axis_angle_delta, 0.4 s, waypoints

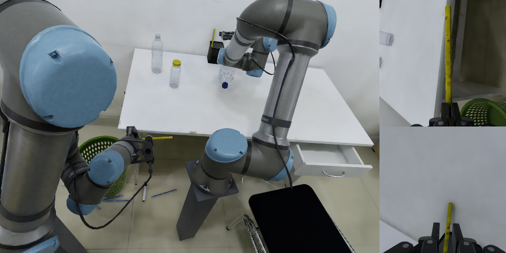R 686 -578 912, 90 28 -34, 28 -96 -6, 17. L 179 -61 777, 68 -36 -64, -67 4 -74, 6. Camera -332 0 1478, 58 -29 -76, -28 -95 15

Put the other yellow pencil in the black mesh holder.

right gripper: 1.8
left position: 9.3 -12.0 2.3; rotation: -0.93 -0.09 0.36 15.6; gripper: 0.0
